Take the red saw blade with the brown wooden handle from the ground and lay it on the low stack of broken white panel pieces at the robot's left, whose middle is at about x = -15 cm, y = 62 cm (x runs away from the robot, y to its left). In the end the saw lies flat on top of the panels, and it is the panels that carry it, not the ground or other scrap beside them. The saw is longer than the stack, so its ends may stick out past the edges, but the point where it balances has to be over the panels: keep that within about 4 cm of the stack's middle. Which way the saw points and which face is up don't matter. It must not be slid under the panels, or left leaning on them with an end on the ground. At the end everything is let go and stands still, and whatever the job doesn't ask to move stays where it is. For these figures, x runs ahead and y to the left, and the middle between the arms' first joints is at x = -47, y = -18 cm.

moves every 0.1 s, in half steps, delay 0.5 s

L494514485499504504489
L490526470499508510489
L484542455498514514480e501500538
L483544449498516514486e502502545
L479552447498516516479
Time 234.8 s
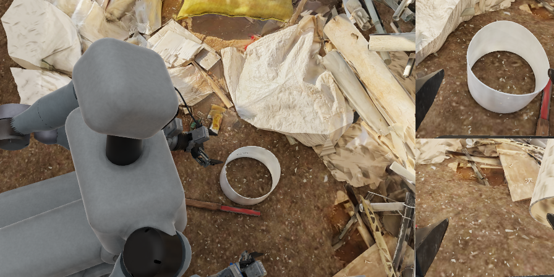C561 R549879347573558536545499411102e420802277 L513880447580559514517500401102e370803423

L481552447498516516486
L483552449500516516479
L482552451500516516486
L483552449500516516491
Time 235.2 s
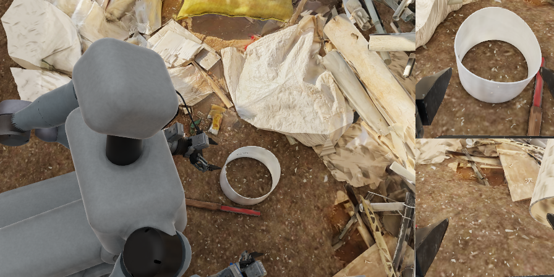C561 R549879347573558536545499411102e420802277 L511886441576564508510500401085e370803426

L482552453500514514500
L490534470501508508500
L491532479501508508500
L491532479501510508500
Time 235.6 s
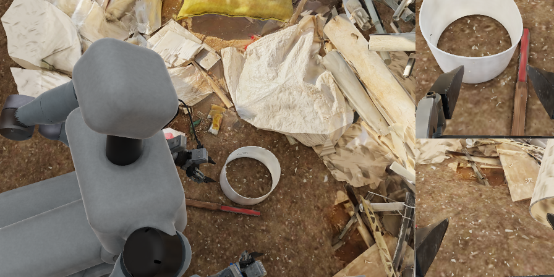C561 R549879347573558536545499411102e420802277 L507896430569572500499500400062e372805431

L491534477501510508500
L492526483501506508500
L496522487501504506500
L497520492499504504500
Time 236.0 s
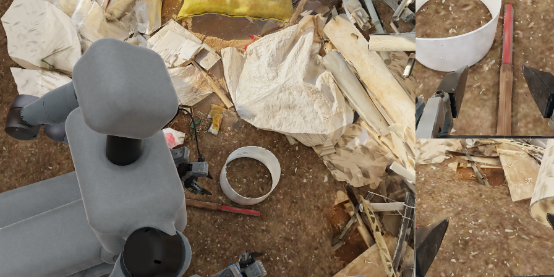C561 R549879347573558536545499411102e420802277 L504904423562578494491500400057e375808433

L497520492499504504500e510508513
L497518496501504504500
L497516496
L497516496501504504500
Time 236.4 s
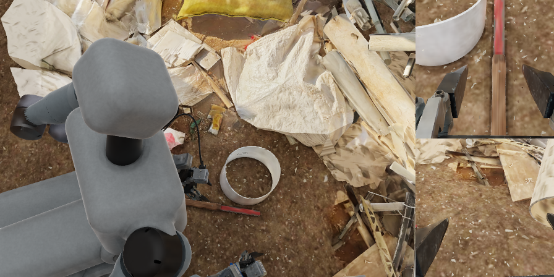C561 R549879347573558536545499411102e420802277 L503910419558581492486500401057e377811435

L497516496
L501508496
L498504498
hold
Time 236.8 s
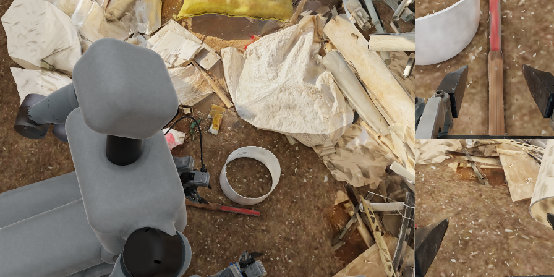C561 R549879347573558536545499411102e420802277 L502913418556583491484500401057e379813437

hold
hold
L496528499
L494548497500498500500
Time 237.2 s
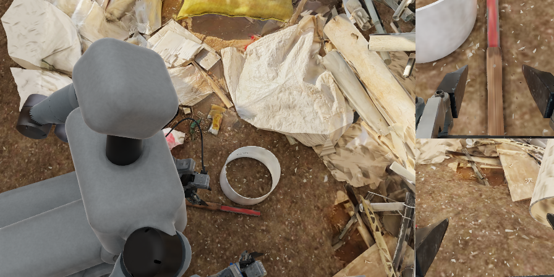C561 R549879347573558536545499411102e420802277 L502915417554584490482500402057e380814437

L490544497
L494536497
L500532500
L498532500
L496526499500498502500
L498522500
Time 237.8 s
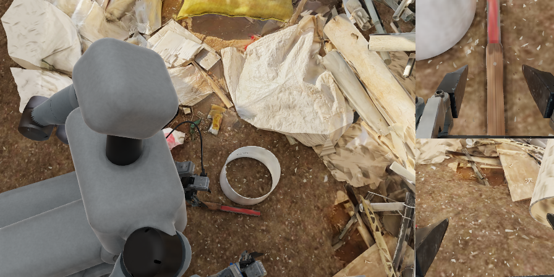C561 R549879347573558536545499411102e420802277 L502920417554583491483500402057e382815436

L500514498
L500512498500500500485
L500514498500500500485
L498516500500500500489
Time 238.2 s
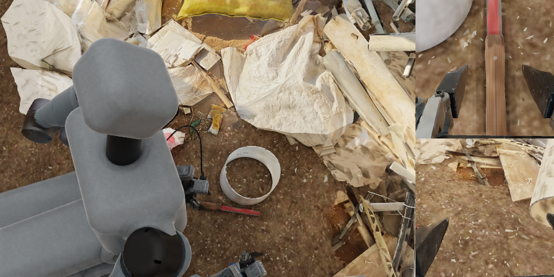C561 R549879347573558536545499411102e420802277 L501926417554584491483500401057e383817435

L498516500
L498510498500500500460
L500504498500500500460
L502500498500500500469
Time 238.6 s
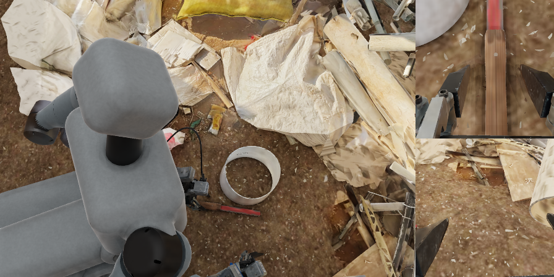C561 R549879347573558536545499411102e420802277 L501929417554584491484500401049e384818435

L502500498500500500477
L500500498500500500477
L500500498498500500477
hold
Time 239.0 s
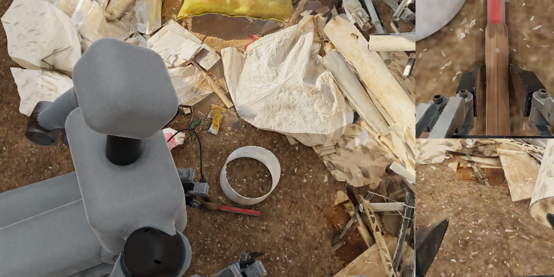C561 R549879347573558536545499411102e420802277 L501932417554584491484500401027e385819434

hold
hold
hold
L498468498
L499436494
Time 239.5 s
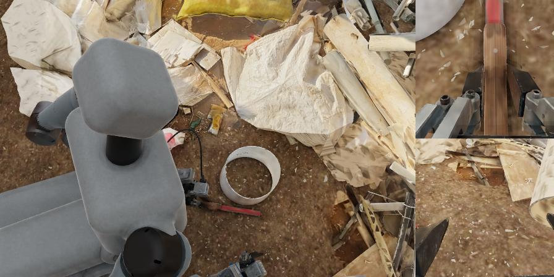C561 R549879347573558536545499411102e420802277 L501932417554584491483500401023e385819435

L502400486
L504384486
L505376495501496496490
L503378504501492496490
L498404528500490498490
L497428552500488498490
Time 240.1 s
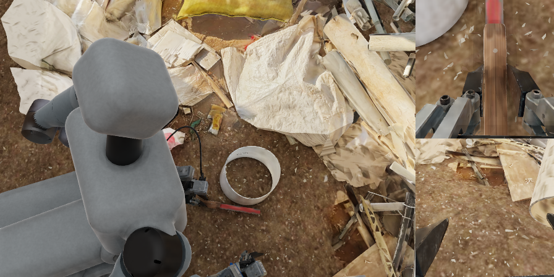C561 R549879347573558536545499411102e420802277 L500924416553584491483499401023e382816435

L495458570502486498490
L492476572500486498490
L492492545500492500490e494486517
L492496547502492500490e495488520
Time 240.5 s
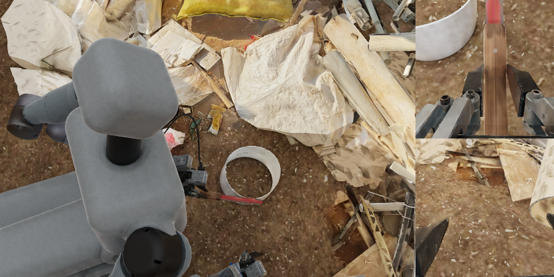C561 R549879347573558536545499411102e420802277 L500902416554584493487500401023e375809434

L492498559500490500490
L494500548502492500490
L491502549502492500490
L488502557500488500490
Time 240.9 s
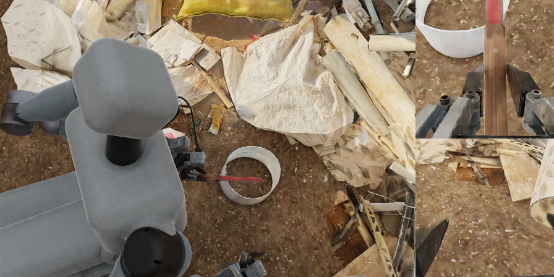C561 R549879347573558536545499411102e420802277 L499895428555583497496500400023e371804435

L486504577502486500490e495488520
L486504575500486502490e497488526
L485504579502486502490
L488502577502486500490
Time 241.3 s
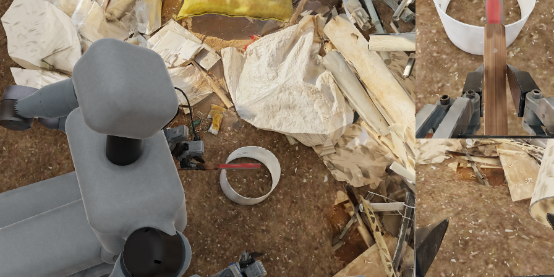C561 R549879347573558536545499411102e420802277 L498894438555583501502500400023e371802437

L488502573502486500490
L486504575500486500490e501490526
L486504573500486500490e501488534
L483504579504486503490
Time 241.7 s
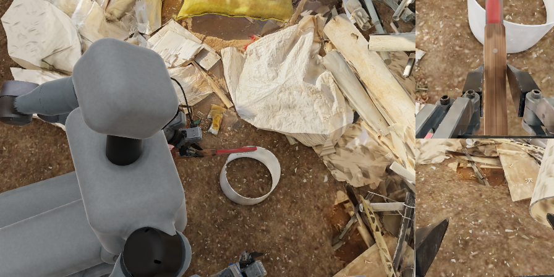C561 R549879347573558536545499411102e420802277 L496894452555583506511499401023e370800440

L485504571502486502490
L488502573500486500490e504492527
L488504573500486500490e503488535
L484506577504486503490
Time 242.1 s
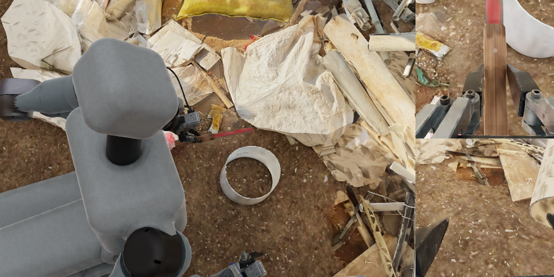C561 R549879347573558536545499411102e420802277 L495894466555583511521499402023e370800442

L482508572502486500490
L486506573500486500490e506490531
L484508575500486500490e507484541
L484508577504488501490
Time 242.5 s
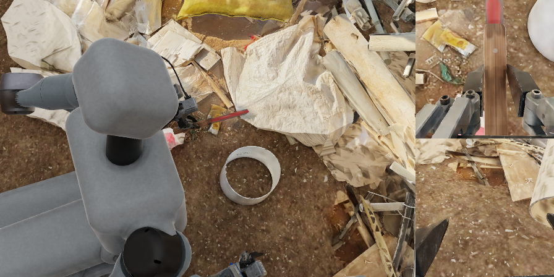C561 R549879347573558536545499411102e420802277 L492895480553583516530499405023e371799447

L478512572502486502490
L483510570500486502490
L484512573500486500490e511488538
L482514572502486500490e512482544
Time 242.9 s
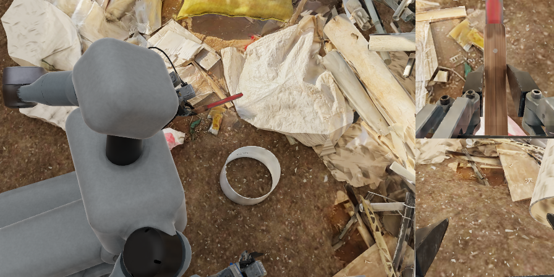C561 R549879347573558536545499411102e420802277 L490896494552583521540499408023e372798451

L475518569502486502490
L475520565500486502490
L480516572500486500490e516498528
L482514572502486500490e518492535
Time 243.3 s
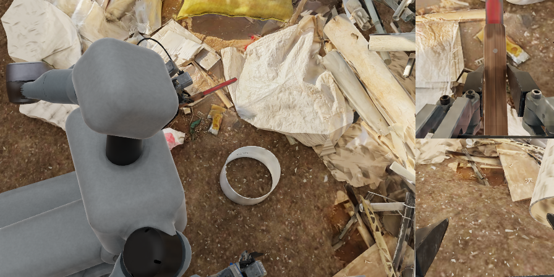C561 R549879347573558536545499411102e420802277 L487898508549583526548499412023e374798455

L479516570502486502490
L477518566500486502490
L479514570500486500490
L480512572500488500490e520494531
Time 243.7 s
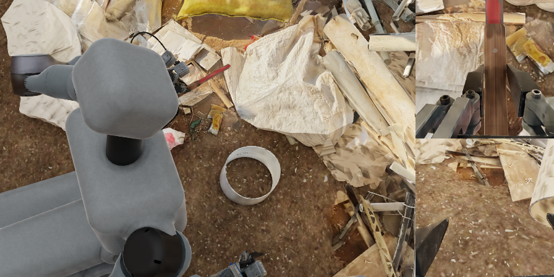C561 R549879347573558536545499411102e420802277 L483901522547583531557499418023e377797461

L480512572502490500490e521488539
L476512571502492502490
L475516565500494502490
L477512570500494502490
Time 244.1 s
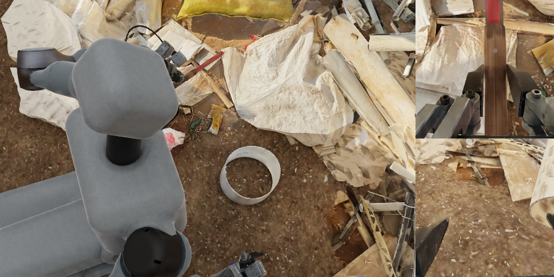C561 R549879347573558536545499411102e420802277 L480903536543583536564499423023e380797467

L477514570
L477518570
L477522570e536496535
L477526568e540500534
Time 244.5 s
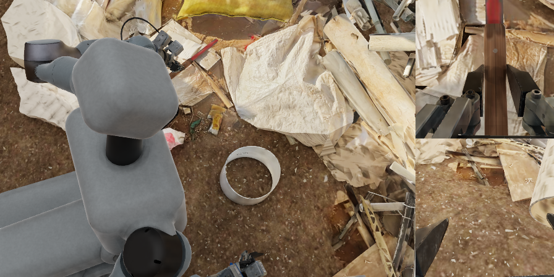C561 R549879347573558536545499411102e420802277 L477905550541582539569499428023e384796473

L477530566
L475534563
L482522542
L483522534
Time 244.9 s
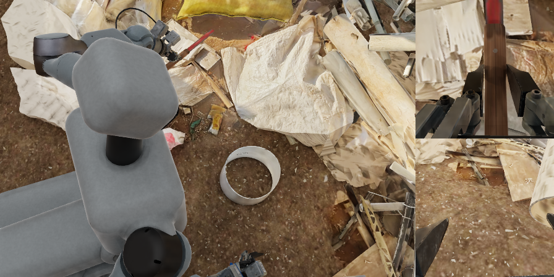C561 R549879347573558536545499411102e420802277 L474908563541582539570499429023e390797478

L490524531
L488526533
L489522521
L490520515
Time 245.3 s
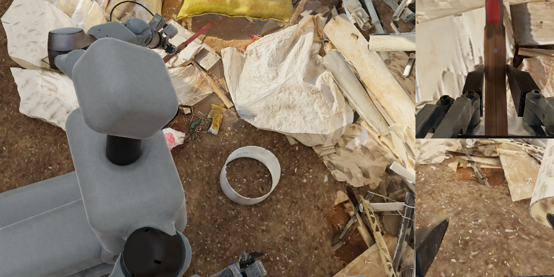C561 R549879347573558536545499411102e420802277 L471913575540583539570499429023e399799484

L492518513
L494516511
L495516507
L495516507
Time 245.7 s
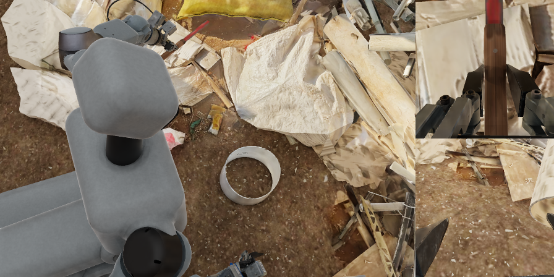C561 R549879347573558536545499411102e420802277 L469917581540583540570500429023e405801486

L495516507
L495514507
L496510503
L496506499
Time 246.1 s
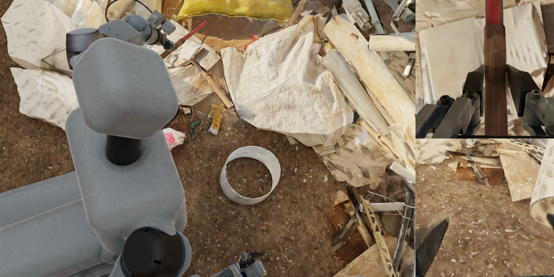C561 R549879347573558536545499411102e420802277 L468919584540583540571500429023e410803486

L499504496
L501504496
L501504496
L499504496
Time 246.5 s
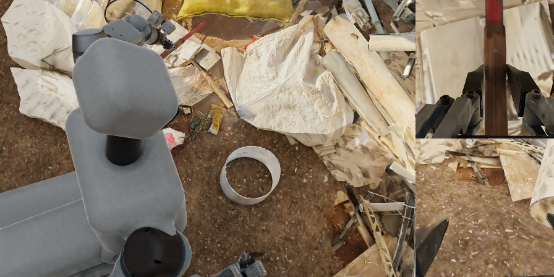C561 R549879347573558536545499411102e420802277 L468921586540583540571500429023e414805487

L499504496
L499504496
L499504496
L499504496
L500504498
L500502498
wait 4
L500506500
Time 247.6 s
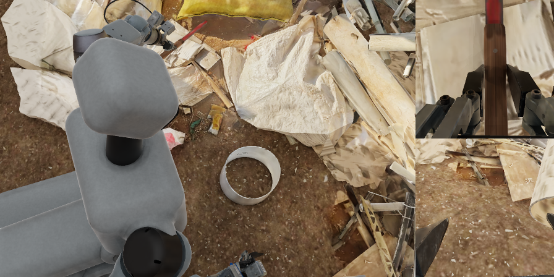C561 R549879347573558536545499411102e420802277 L468922586540583540571500429023e414805487

L500512500
L500512500
L500512500
L500512502
L500512500
L498510500
L500510500
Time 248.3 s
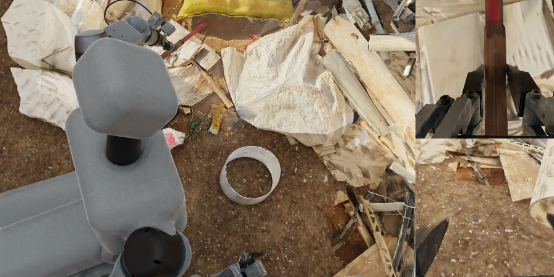C561 R549879347573558536545499411102e420802277 L468923585540583540571500429023e416806487

L500512498
L500512498
L500500500
L500500500500500500490
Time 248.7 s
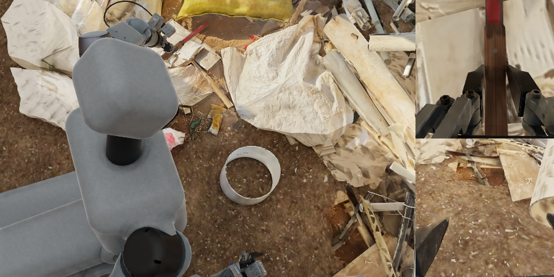C561 R549879347573558536545499411102e420802277 L468925586540583540571500429023e418807487

hold
hold
hold
hold
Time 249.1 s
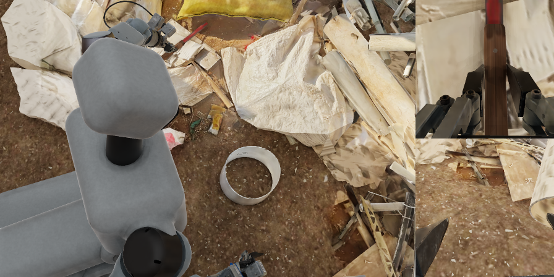C561 R549879347573558536545499411102e420802277 L468926587540582540571500429023e421808487

L500502500500500500521
L500502500500500500521
L500500498500500500519
L500500498500500500506
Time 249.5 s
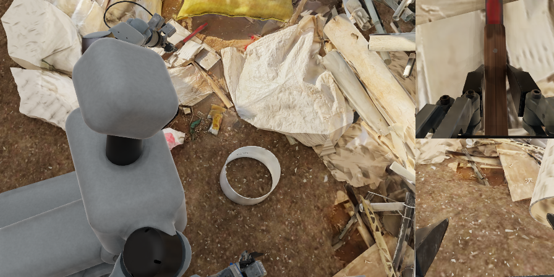C561 R549879347573558536545499411102e420802277 L468926587540582540571500429023e421808487

hold
hold
hold
L498476500500500500513
L496452497500500500513
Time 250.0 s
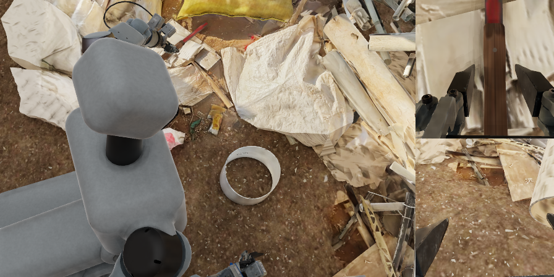C561 R549879347573558536545499411102e420802277 L468926586540582540571500429043e421808487

L493418493502502500523
L494402485500504500516
L495410479500506500511
L495422479
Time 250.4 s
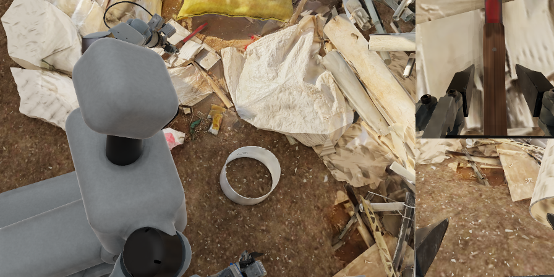C561 R549879347573558536545499411102e420802277 L468926586540582540571500430045e418807487

L496460481
L501484492
L503498496
hold
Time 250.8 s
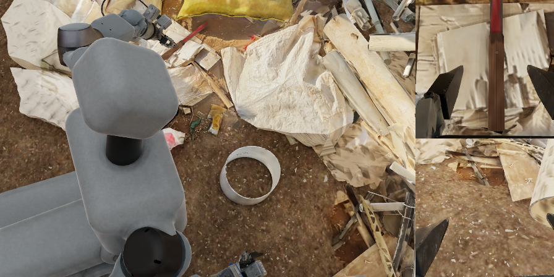C561 R549879347573558536545499411102e420802277 L465910585540582541572500430068e403798487

hold
hold
hold
hold
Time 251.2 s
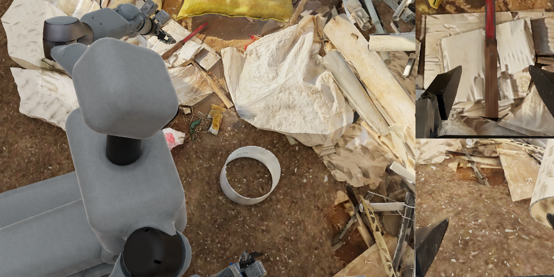C561 R549879347573558536545499411102e420802277 L464903582540582540571500429069e396791487

hold
hold
hold
hold
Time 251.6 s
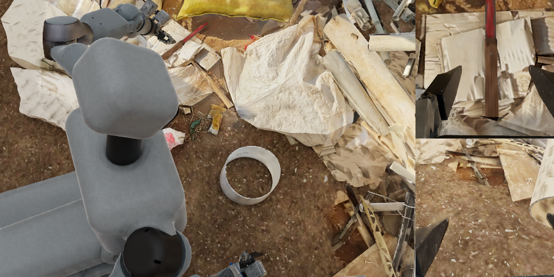C561 R549879347573558536545499411102e420802277 L464903582540582540571500429069e396791487

hold
hold
hold
hold
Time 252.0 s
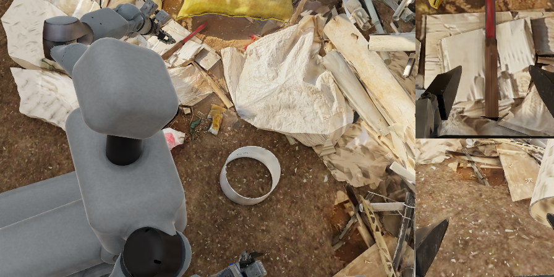C561 R549879347573558536545499411102e420802277 L464903582540582540571500429069e396791487

done
